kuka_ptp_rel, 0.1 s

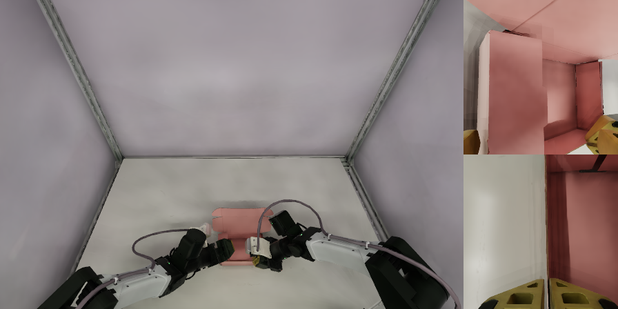R joints 34 93 44 -16 -31 -49, 226 -49 45, 0 63 -77, 100 -1 0, 1. L joints -38 81 24 18 11 -55, 254 62 66, 48 -63 -62, -1 -71 71, 71. Camera -73 42 861, 70 -2 -71, -1 -100 1

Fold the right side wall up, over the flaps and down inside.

R: GRIP(0.0)
L: GRIP(70.5)
